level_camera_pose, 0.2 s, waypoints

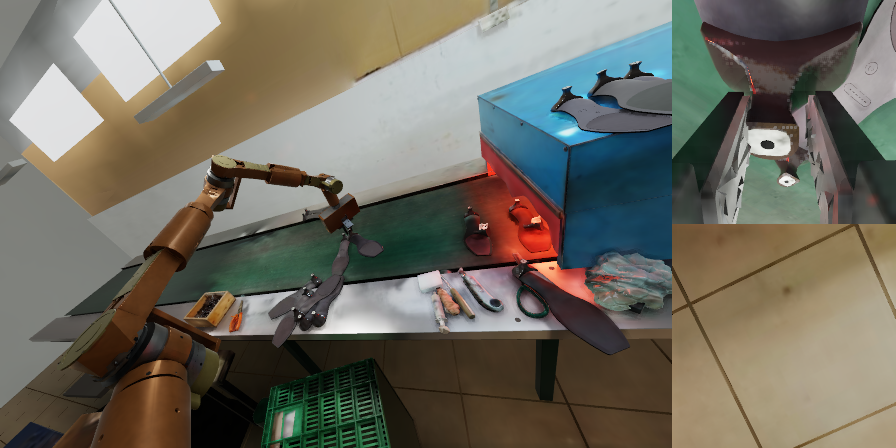R 464 961 -128, 21 94 28, 77 2 -64, 84. L -168 514 843, -4 97 25, -89 8 -45, 14. Base. Head 45 40. Camera 617, -21 47 86, 92 40 0
R616740218521594528577502436084 L458629461496597525411508455014 B500500500 E500500

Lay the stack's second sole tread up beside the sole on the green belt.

L462631465498596528405507470000
